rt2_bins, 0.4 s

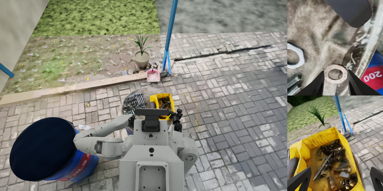R 439 -255 154, 93 0 -36, -11 -95 -28, 89. L 326 157 18, -1 -1 -100, -94 35 0, 35. Camera -154 37 1460, 50 1 -86, 2 -100 1

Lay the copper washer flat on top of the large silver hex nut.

0 128 128 128 128 128 128 3 128 128 127 128 128 128 168
